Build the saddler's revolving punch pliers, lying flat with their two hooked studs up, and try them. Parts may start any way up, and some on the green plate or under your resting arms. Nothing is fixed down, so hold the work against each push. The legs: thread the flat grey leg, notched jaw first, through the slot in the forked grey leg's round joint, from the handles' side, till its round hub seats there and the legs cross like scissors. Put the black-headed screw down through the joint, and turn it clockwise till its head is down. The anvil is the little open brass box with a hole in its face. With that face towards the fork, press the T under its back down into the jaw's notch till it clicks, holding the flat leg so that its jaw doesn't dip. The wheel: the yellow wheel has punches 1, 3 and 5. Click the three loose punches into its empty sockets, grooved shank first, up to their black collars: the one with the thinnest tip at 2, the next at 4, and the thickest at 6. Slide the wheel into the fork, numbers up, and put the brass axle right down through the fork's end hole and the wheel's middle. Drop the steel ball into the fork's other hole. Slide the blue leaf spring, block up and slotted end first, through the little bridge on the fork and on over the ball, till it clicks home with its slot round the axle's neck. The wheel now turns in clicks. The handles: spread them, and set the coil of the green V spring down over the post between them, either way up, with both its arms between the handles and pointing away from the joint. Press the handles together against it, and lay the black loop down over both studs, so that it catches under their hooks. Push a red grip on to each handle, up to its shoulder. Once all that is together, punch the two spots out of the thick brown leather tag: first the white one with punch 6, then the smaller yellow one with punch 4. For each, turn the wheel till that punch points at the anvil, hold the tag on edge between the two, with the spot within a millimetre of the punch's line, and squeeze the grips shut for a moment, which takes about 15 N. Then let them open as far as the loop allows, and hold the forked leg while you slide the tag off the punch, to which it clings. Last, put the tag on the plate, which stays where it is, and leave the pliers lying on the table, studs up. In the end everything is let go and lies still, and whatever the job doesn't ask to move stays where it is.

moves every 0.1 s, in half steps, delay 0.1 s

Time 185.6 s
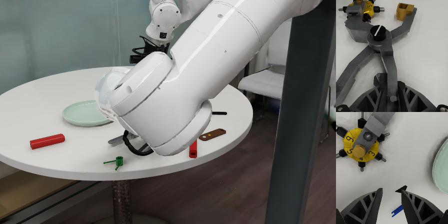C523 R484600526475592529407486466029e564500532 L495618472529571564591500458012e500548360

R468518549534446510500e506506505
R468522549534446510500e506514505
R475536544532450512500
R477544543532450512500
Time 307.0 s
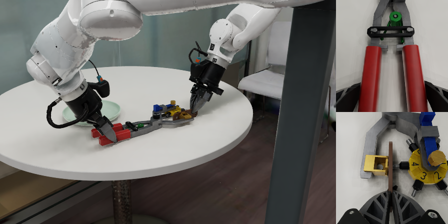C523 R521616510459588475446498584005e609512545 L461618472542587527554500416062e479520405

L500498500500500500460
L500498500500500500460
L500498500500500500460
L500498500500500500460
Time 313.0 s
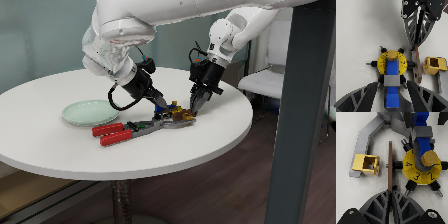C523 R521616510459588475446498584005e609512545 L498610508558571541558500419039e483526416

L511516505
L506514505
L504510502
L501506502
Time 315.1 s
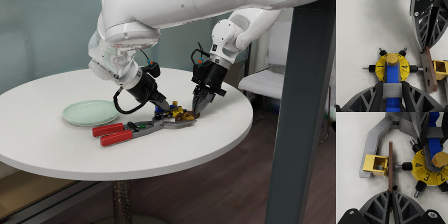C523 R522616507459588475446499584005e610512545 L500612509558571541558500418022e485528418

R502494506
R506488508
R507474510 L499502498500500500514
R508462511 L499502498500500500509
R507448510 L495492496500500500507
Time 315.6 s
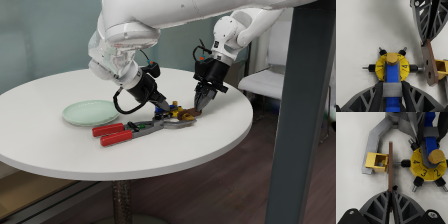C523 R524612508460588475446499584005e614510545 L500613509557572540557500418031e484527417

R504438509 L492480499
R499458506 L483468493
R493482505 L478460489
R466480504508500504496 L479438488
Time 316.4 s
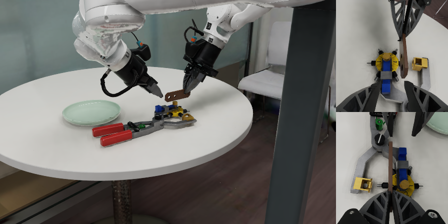C523 R508598510452587485444483581005e606508545 L491592499557572539557499418031e478516404

R365480513525496519496 L450396439e487466421
R365492513525496519496 L442414428
R365498516524496520496 L436424423
R368512514524496520496 L432444413
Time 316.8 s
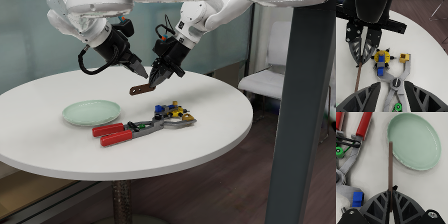C523 R481596512441581497445462574005e587512542 L480576484558572539557499418031e476509390

R367520515525496519496e407544460 L429456408
R374534512524496517496e410554451 L426476405
R377546513523496518496 L424488405
R402552513520498515496 L425502406
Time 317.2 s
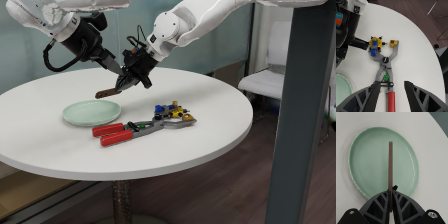C523 R452603514429570509449441562005e568521532 L464571461558572539556500417031e477507378

R424556514518498512496 L425512406
R462534512512500506496 L438518419
R490514510 L449520433
R496498508 L474510469
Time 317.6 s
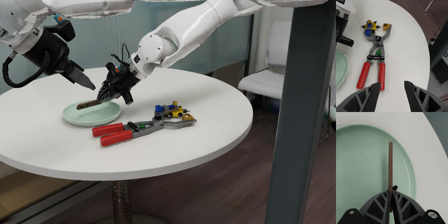C523 R446609515427567513451435558005e560526525 L454575446558571541557500418031e478507375

R496498505 L488502494
R498498504 L501494512
R498498504 L501494509
R498498504 L500494507
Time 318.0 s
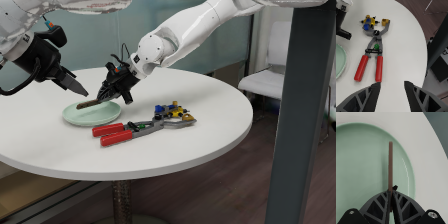C523 R445609515427567513451435558005e560526525 L452575444557572540558499418031e477506376

R498498504 L500494507
R498498504 L501494509
R498498504 L501494509
L501494509
L501494509
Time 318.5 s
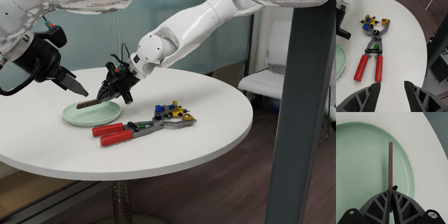C523 R445609515427567514451435558005e560526525 L452575444557572540558499418031e477505376

L501494509
L500494507
L501496504
hold
hold
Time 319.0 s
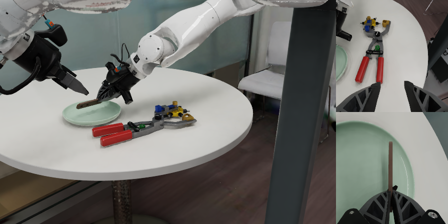C523 R445609515427567514451435558005e560526525 L452575445557571540558500418031e477505376

hold
R500510500
R500520500
R502524499
R503522500
R503518500
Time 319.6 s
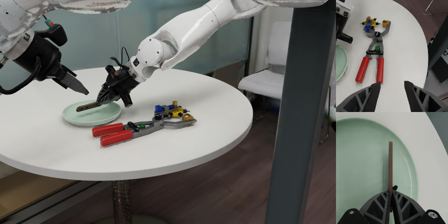C523 R445612515426566514452435558005e559528524 L452575445557571540558500418031e477505376

R503518500
R502512499
R502512499
R502514499
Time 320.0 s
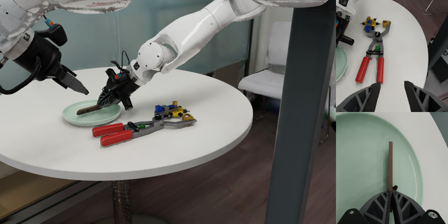C523 R445614515426566514452434558005e559529523 L452575445557571540558500418031e477505376

R503512500
R503506500
hold
hold
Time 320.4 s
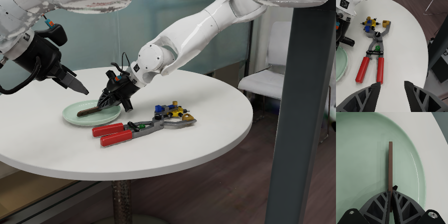C523 R445616516426566514452435558005e559530523 L452575445557571540558500418031e477505376

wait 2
R502502499500500500515
R502500499500500500515
R502500499499500498511
R499500498
R500500500
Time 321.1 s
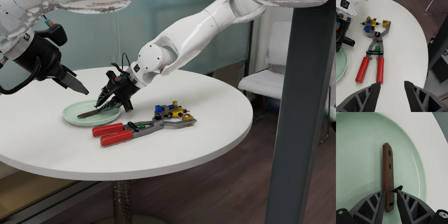C523 R445616515427567513451435558018e559530523 L452575445557571540558500418031e477505376

hold
hold
R509490499
R518480497
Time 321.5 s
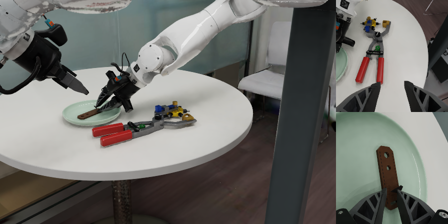C523 R446615515427567514451435558018e560529524 L452575445557571540558500418031e477505376

R527466493
R535458490
R551408486
R565362481
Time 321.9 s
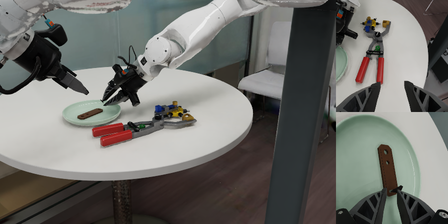C523 R455606515428568514451436559018e566524530 L452575445557571540558500418031e477505376

R535396483e553460541
R508460487e521496512
R504502495
hold
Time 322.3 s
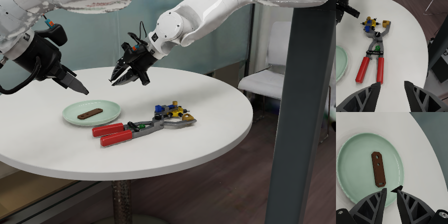C523 R459593513427567514451435558018e573518536 L452575445557571540558500418031e477505376

hold
hold
hold
hold
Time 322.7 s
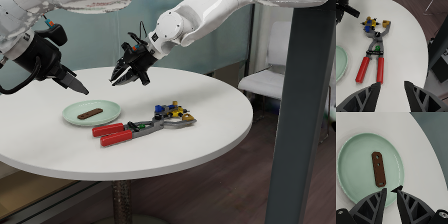C523 R459593513427567513451435558018e573518536 L452575445557571540558500418031e477505376

hold
hold
hold
hold
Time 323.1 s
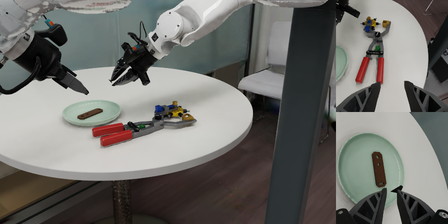C523 R459593513427567513451435558018e573518536 L452575445557571540558500418031e477505376

hold
hold
hold
hold
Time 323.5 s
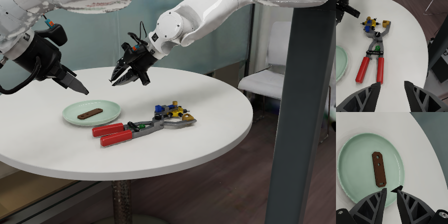C523 R459593513427567513451435558018e573518536 L452575445557571540558500418031e477505376

done
